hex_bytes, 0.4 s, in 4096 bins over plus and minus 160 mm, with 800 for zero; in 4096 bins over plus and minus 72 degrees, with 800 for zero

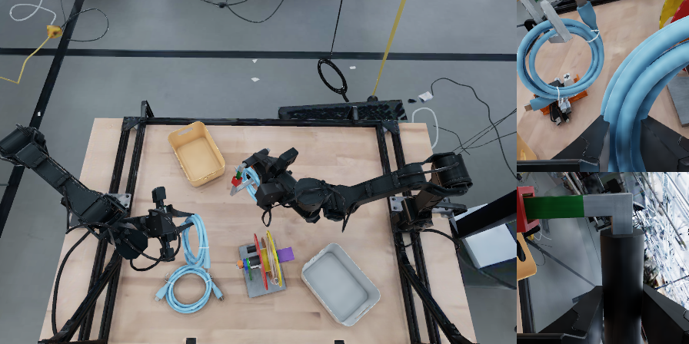R -3 748 381, -70 1 71, 29 -91 30, 20. L -170 828 249, 84 45 30, 18 30 -94, 17. Camera 1029, 0 91 42, 100 0 0

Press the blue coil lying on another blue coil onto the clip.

800800800800800800FFF93B5A6960A299557C8FCE
